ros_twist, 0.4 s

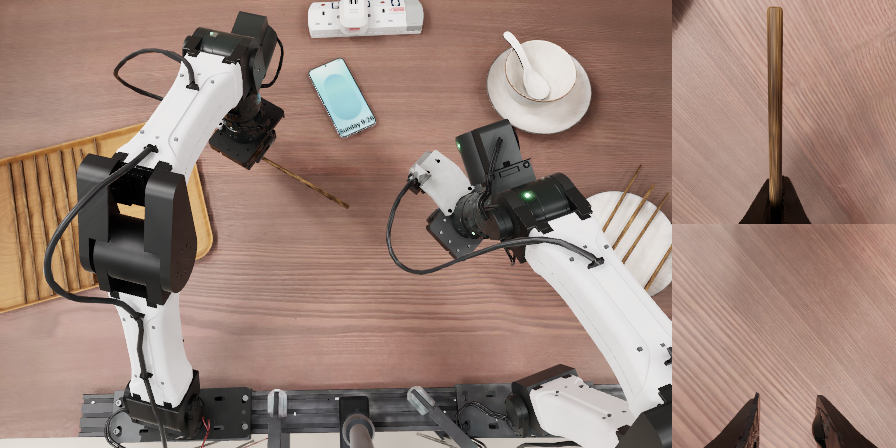R 259 -126 120, 24 26 -94, 72 -69 -1, 23. L 386 150 74, -7 0 -100, 84 -54 -6, 4. Camera 16 18 889, 30 1 -95, -1 -100 -1

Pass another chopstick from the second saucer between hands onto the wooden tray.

right_twist: {linear: {x: -0.061, y: -0.125, z: -0.007}, angular: {x: -0.01, y: -0.01, z: -0.69}}
right_gripper: {position: 0.024}
left_twist: {linear: {x: -0.008, y: 0.116, z: -0.011}, angular: {x: -0.01, y: -0.01, z: -0.34}}
left_gripper: {position: 0.000}
